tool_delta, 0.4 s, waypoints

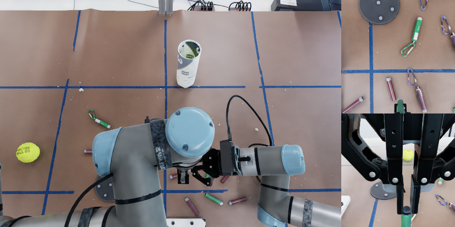R 45 692 92, -90 43 0, 0 -1 100, 11. L 34 636 93, 0 100 -1, 0 1 100, 12. Camera 795, 1 94 35, 100 -1 0

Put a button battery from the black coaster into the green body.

R500500500500500500489 L499500475500500500511
